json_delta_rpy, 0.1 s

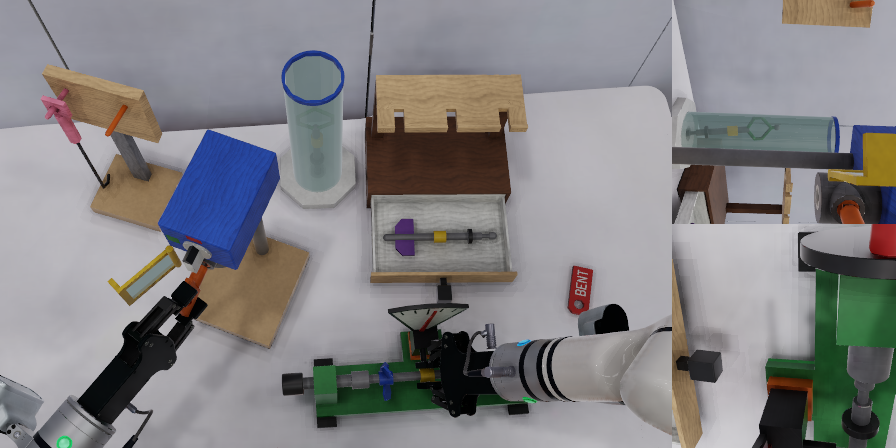R 292 -89 76, 20 47 -86, -98 2 -21, 16. L 362 164 203, 74 -67 3, 4 9 99, 32. Camera 133 33 914, 39 -4 -92, -9 -100 0

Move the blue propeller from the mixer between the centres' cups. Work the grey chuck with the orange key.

{"right": {"position": {"x": 0.0, "y": -2.3, "z": 0.0}, "grip": 0.01}, "left": {"grip": 0.40}}
